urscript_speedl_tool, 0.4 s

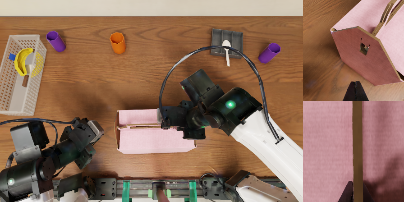R 80 600 127, -39 92 -2, -3 1 100, 6. L -149 590 95, 56 67 48, 66 0 -75, 0. Camera 788, 1 94 33, 100 -1 0

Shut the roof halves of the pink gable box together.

speedl(in_tool([0.001, 0.003, 0.003, 0.00, 0.00, 0.00]), a=5) # right
rq_move(250) # right
speedl(in_tool([0.008, 0.005, 0.008, 0.00, -0.01, -0.01]), a=5) # left
rq_move(255) # left
